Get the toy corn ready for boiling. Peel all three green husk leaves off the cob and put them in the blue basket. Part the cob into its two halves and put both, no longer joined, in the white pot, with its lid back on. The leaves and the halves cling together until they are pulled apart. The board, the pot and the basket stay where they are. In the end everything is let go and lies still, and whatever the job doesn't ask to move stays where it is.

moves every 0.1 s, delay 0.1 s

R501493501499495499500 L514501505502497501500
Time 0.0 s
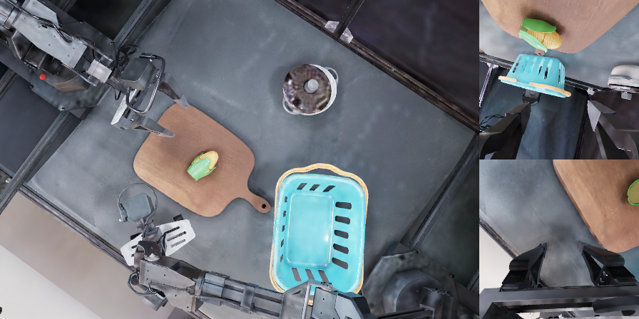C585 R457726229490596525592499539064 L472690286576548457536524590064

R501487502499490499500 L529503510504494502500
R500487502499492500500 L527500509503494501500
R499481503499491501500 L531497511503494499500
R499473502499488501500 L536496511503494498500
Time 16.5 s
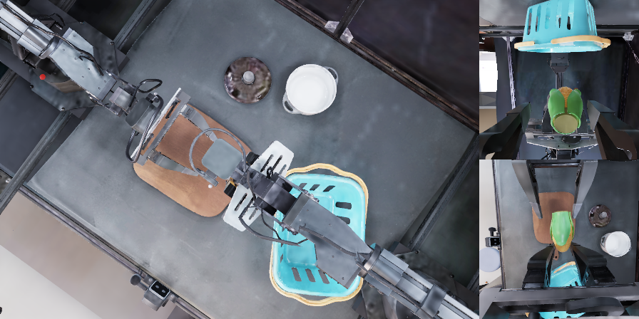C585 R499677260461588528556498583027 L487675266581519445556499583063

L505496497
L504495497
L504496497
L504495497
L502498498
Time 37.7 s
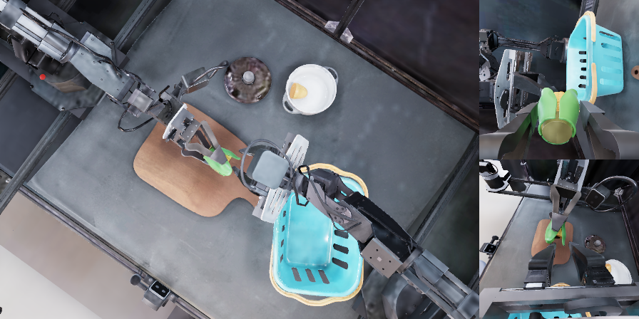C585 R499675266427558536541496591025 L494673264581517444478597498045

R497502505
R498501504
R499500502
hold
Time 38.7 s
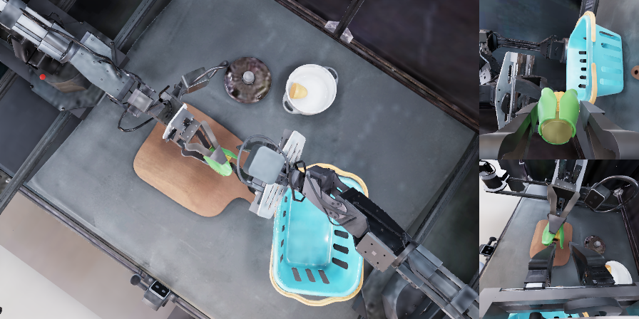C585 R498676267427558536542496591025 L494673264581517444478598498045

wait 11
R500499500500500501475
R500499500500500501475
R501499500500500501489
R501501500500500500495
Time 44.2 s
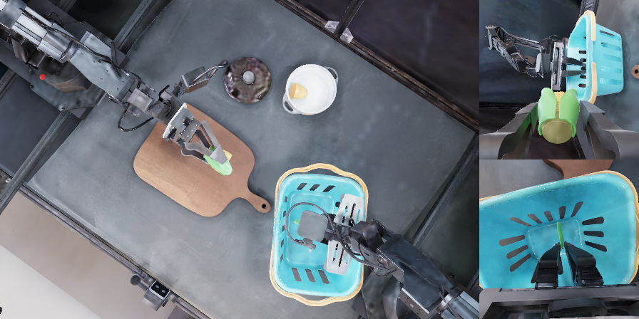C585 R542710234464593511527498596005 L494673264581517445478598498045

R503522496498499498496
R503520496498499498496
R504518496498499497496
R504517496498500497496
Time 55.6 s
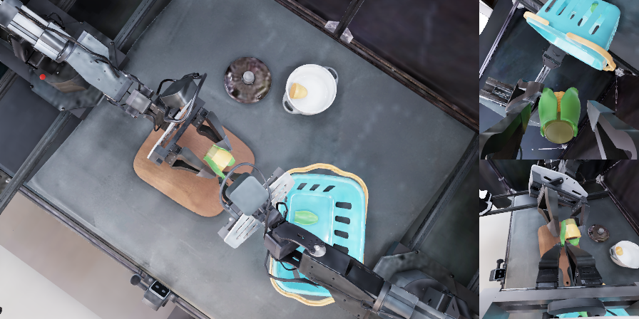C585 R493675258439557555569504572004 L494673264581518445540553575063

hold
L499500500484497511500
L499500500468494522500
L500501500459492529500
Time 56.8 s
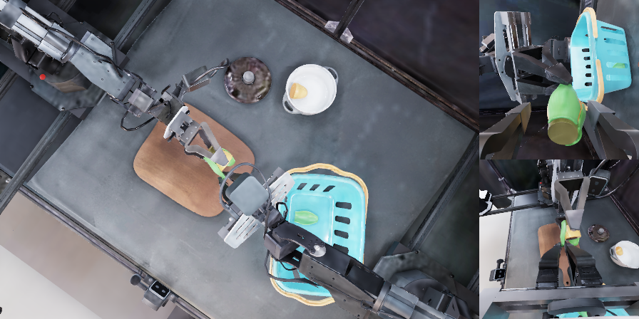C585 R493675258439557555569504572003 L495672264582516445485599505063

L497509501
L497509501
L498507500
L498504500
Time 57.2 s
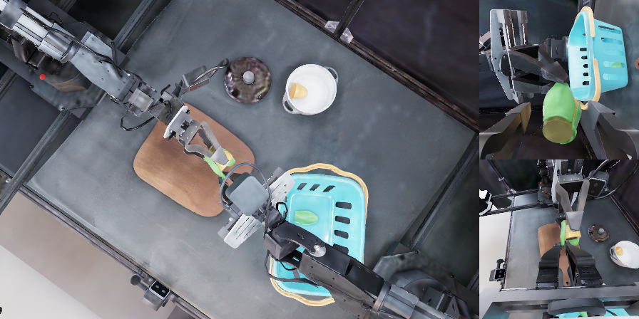C585 R493675258439557555569504572003 L495673264582517445483598506063

L499503500
L499502500
hold
hold
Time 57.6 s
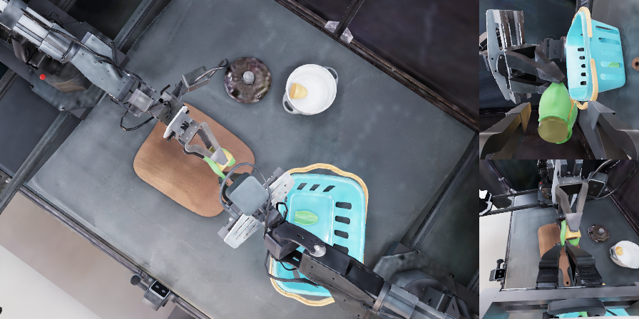C585 R493675258439557555569504572003 L495674264581518445483598506063

hold
L500500500500500500466
L500500500500500500466
L500500500500500500478
L500500500500500500489
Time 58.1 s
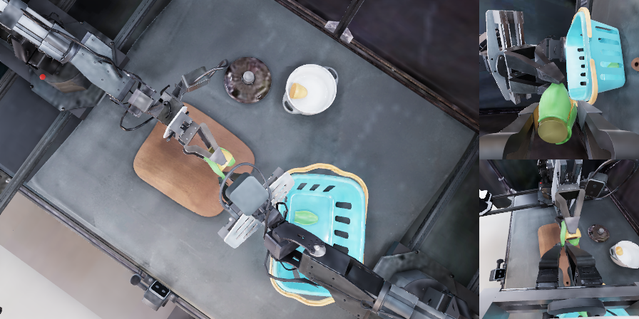C585 R493675258439557555569504572003 L495674264581518445483598506040

L500500500500500500490
L500499500500500500490
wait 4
R494500491
R488500482
R485499474500499499497
R483499467500497498497 L501498501
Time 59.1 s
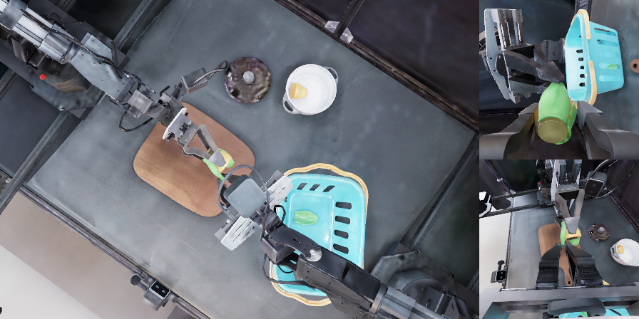C585 R491675257440557556571504570003 L494674263581518444482598507039

R499499463501494496497 L503499504
R518500468501493493497 L503498504
R529499479501495493497 L502498503
R534501481500496493497 L502498502
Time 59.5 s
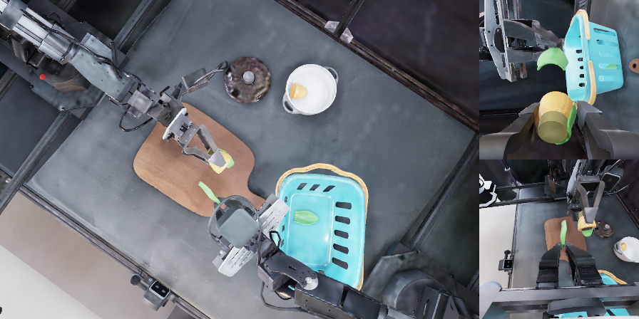C585 R492675246440560553566500575003 L494674263581519444482598507039

R536501480500495494497
R539501478500493494497
R527502484500495496497
R528503486500496496497
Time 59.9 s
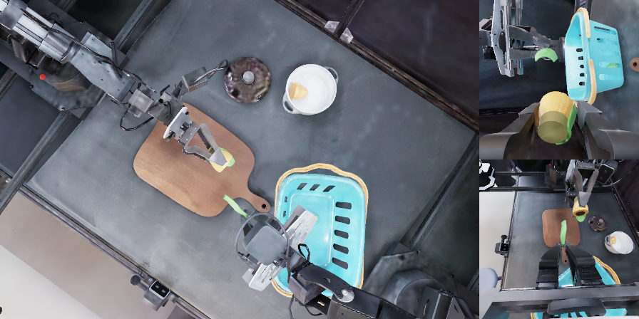C585 R504674240441563550561494579003 L494674264581519445482598507039

R534503485500495495497
R540501483500494495497
R528503488499496497497
R529504489500497498497
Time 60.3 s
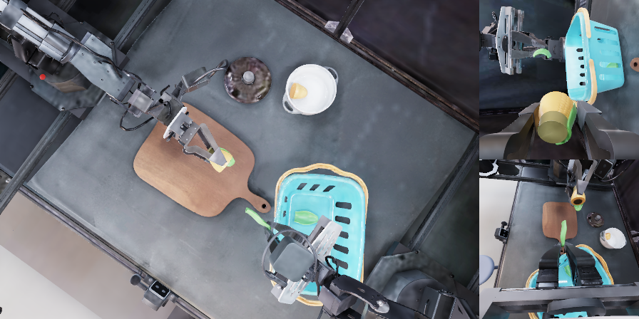C585 R514673235441565547555490583003 L494674264581518445482598507039

R534505487500496498497
R539503485501495499497
R528505490500497499497
R527512490499496497497
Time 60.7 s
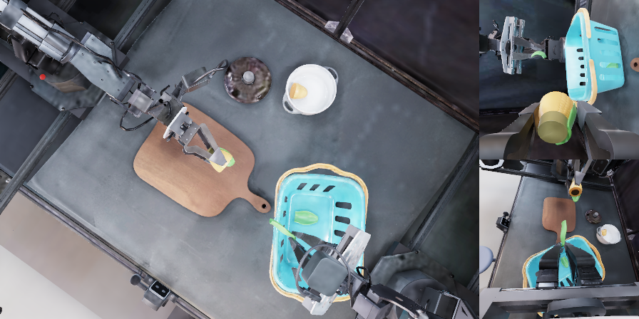C585 R526671231438564545550488586003 L494674264581518445482598507039

R532519488499494495497
R537521486499494494497
R531530488495495491497
R523540489492494487497
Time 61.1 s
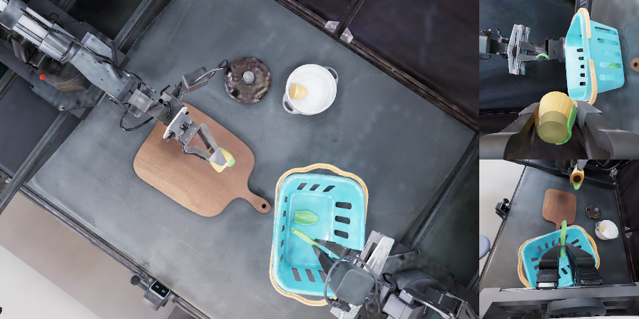C585 R536675228438567542543484589003 L494674264581518445482598507039

R516537492492496488497
R510539494490496486497
R506544495488495483497
R504548496485495482497
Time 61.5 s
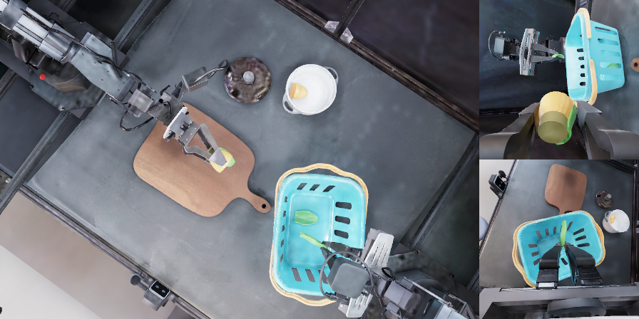C585 R541688225449580531533485593003 L494674264581518445482598507039

R503546497483496482497
R501544498485497487497
R500541499489498492497
R499536499492500496497
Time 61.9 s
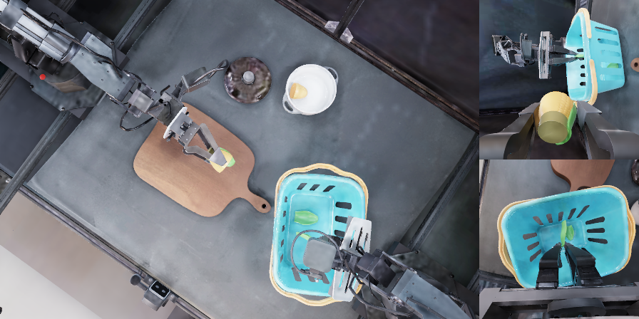C585 R542703225463592514525495597003 L494674264581518445483598507039

R501529497494500497497
R503526496496500497497
R504524496497501498497
R504522497
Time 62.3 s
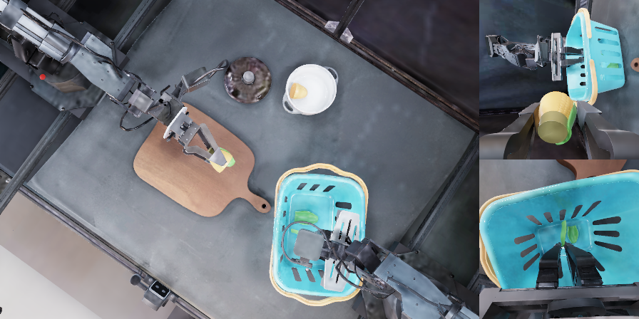C585 R541710226464593511525498597003 L494674264581518445483598507039

R505519496
R504516497
R504515496
R505515496499500498497
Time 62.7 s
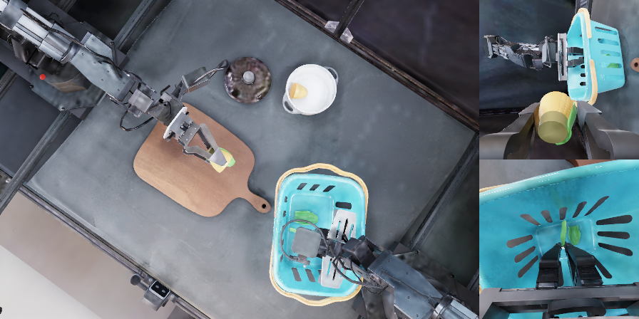C585 R541715226464593511525499597003 L494674264581518445483598507039

R505514496
R505514495
R505511495
R504508495
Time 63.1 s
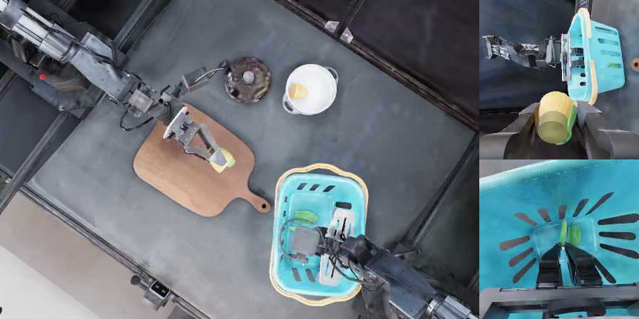C585 R541718226464593511525498597003 L494674264581518445483598507039

R505507494
R505506494
R504506495
R505506494
R504504496
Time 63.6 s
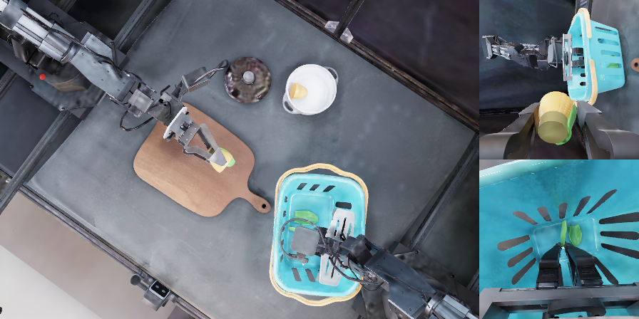C585 R541719226465593511526498597003 L494674264581518445483598507039

R501502497
R501502498
R500501499
hold
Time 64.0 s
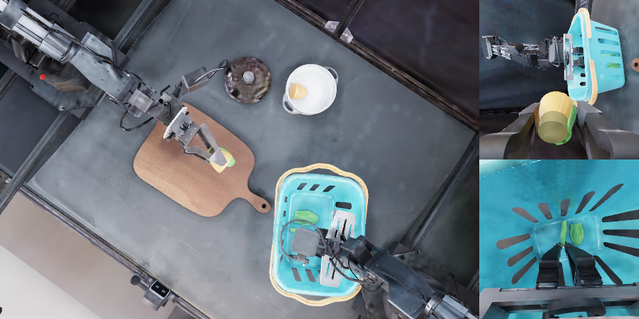C585 R542720225466593510526499597003 L494674264581518445483598507039

hold
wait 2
R500500500500500500521
R500500500500500500521
R500500500500500500515
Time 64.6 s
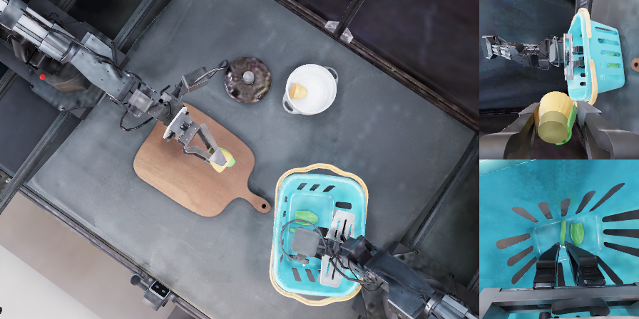C585 R542720225466593510525499597015 L494674264581518445483598507039

hold
hold
hold
hold
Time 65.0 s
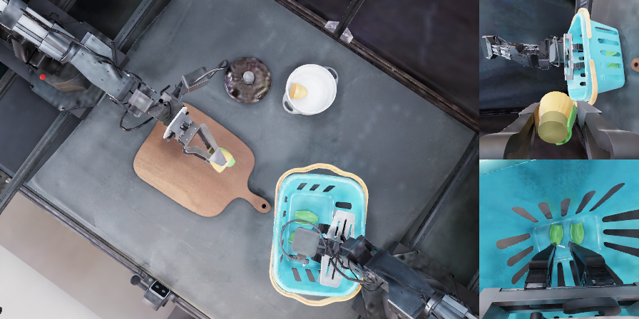C585 R542720225466593510525499597023 L494674264581518445483598507039

R500487500 L499500500517504488490
R500473500499501501500 L500500500534507477490
R498460502501501502500 L500499500537508474490
R496455504502500503500 L500499499533508477490
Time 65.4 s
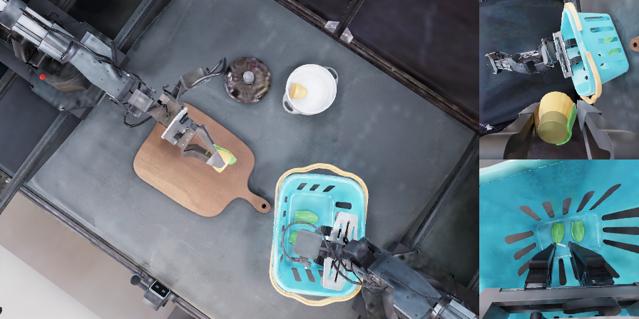C585 R543713224466594508525500597023 L495674264581518445505592539039

R497453505503500503500 L499498498530507479490
R495452506506501509500 L499498499535508475490
R495452507509502515500 L499497499540509471490
R495466507507503513500 L498498497527507481490
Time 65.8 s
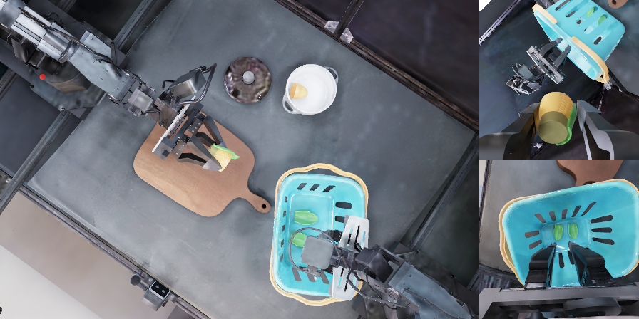C585 R542700224460591512525498597023 L495674265582518445531565569039

R496468506508503514500 L498498496510504492490
R496466505509502516500 L499498496
R494460508510502518500 L499498497
R493458510510503518500 L499498498
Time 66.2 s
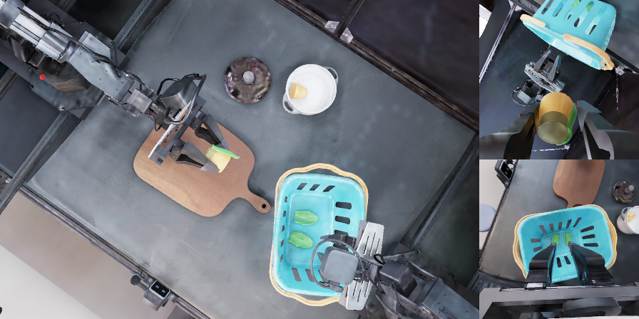C585 R540686225442578523527492596023 L495674265581518445541550576039

R495471508507503513500 L499498497
R489474514505503511500 L499499498
R483473520503503510500 L499499498
R479469525503504510500
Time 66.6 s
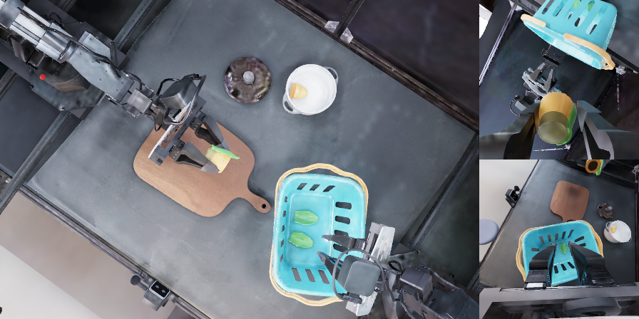C585 R537677228433568529530489595023 L495674264581518444542549576039

R475475530501504508500
R472482533499503505500
R471486536498503504500
R471489536498503504500
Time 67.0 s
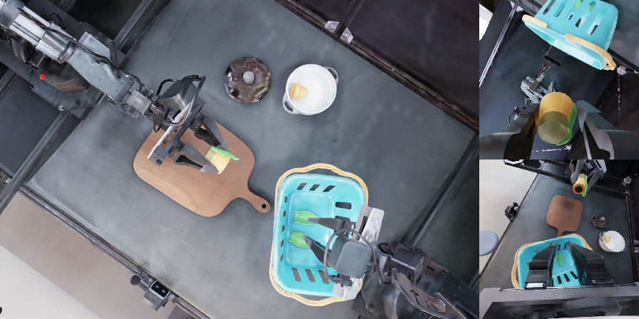C585 R529672237430564530532492594023 L494674264581518444542549576039

R470491537499503504500
R470491537499503504500
R480491527500503503500
R480491526501502504500
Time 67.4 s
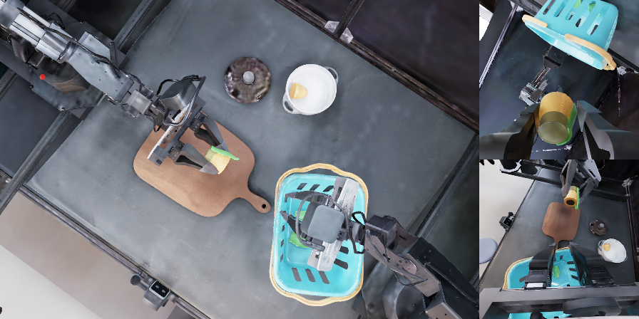C585 R520672247429564529534494594023 L494674264581518444542549576039

R476491530501502504500
R474492533501503504500
R481491526501503504500
R484493521502502504500
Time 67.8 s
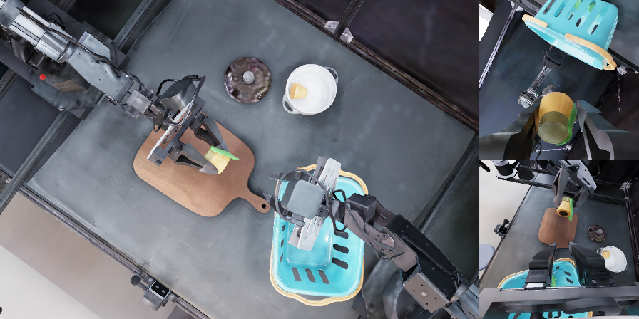C585 R512673255428562530535496593023 L494674264581517444542549576039

R484494518502501503500
R484494517501501503500
R485494514501501503500
R488493512502501502500
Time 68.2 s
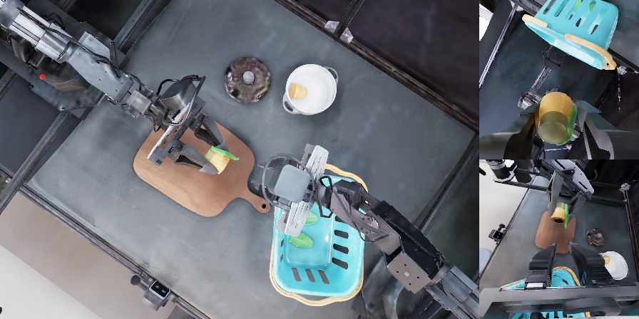C585 R507674260427561531536496593023 L494674264581517444542549576039

R489492510502501502500
R490492508502500502500
R490492508502500503500
R490492507502500503500
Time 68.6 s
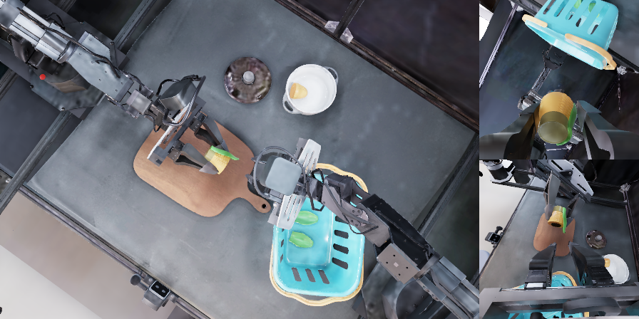C585 R505675262427561531536496593023 L494674264581517444542549576039

R491491507
R493490506
R495489504
R496489503
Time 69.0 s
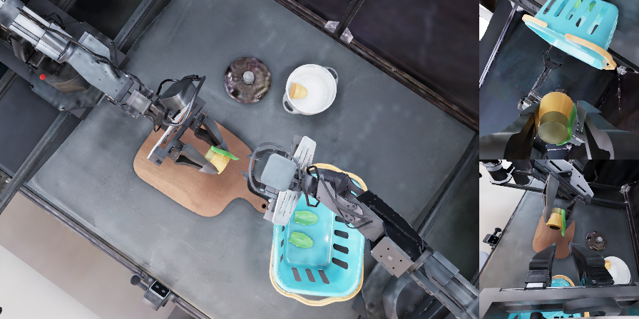C585 R504676263427561531536496593023 L494674264581517444542549576039

R496489503
R496489503
R497489503
R498492501
R498494501
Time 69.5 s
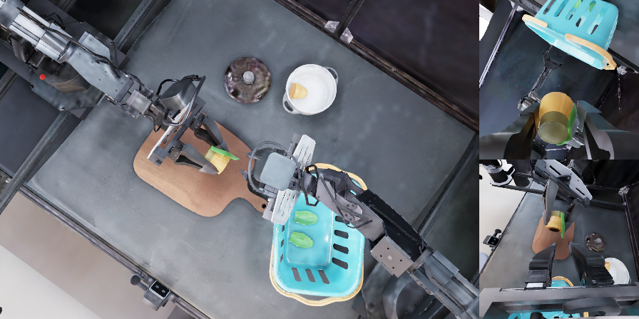C585 R503675264426560532537496593023 L494674264581517444542549576039

R499494501
R500496500
R500497500
R500497500
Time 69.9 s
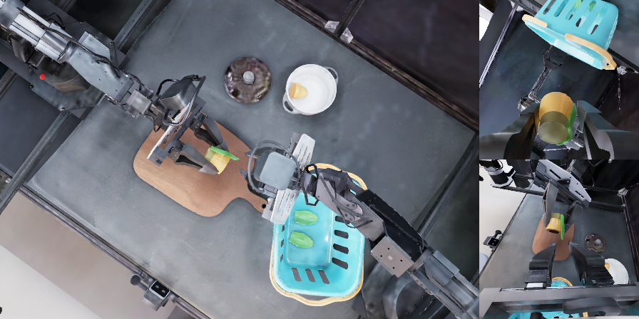C585 R502674264426559532537495593023 L494674264581517444542549576039

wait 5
R497503501
R494504502
R494506502
R494508503
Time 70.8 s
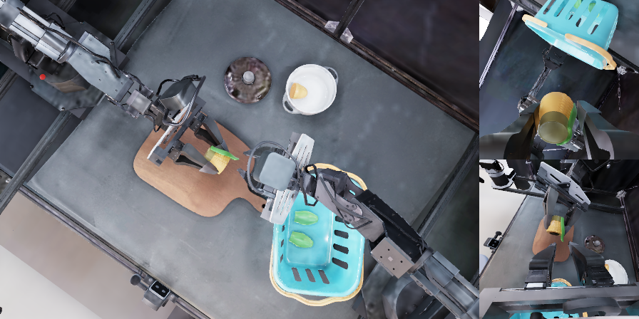C585 R501673264425558532537495593023 L494674264581517444542549576039

R494509505
R493509506
R494507504
R495507504
